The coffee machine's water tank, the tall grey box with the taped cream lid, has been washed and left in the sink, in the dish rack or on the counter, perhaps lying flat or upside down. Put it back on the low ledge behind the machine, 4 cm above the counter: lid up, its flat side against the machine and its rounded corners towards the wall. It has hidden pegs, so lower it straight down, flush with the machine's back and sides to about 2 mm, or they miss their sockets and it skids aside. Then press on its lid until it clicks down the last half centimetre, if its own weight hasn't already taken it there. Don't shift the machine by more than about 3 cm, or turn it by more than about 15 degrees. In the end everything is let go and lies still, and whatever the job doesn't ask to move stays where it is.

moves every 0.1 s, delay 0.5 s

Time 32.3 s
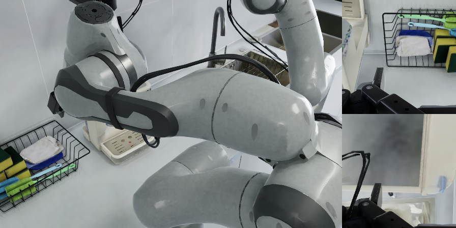C538 R446631514500600497435503576087e563582502 L437634427467588534430501429087e552590329

done
